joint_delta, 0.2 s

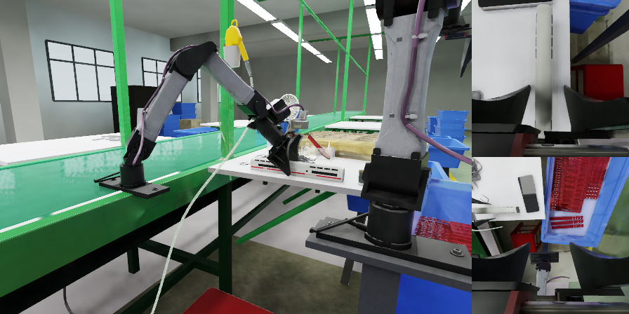R joints -12 86 110 -86 -5 -10, 280 -363 298, 46 -2 -89, -2 -100 1, 87. L joints -33 121 81 -17 41 44, 346 -30 22, -3 -77 -63, -100 1 3, 74. Camera -467 -307 226, 84 51 -19, 52 -86 0

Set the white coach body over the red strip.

L500503538476499498513
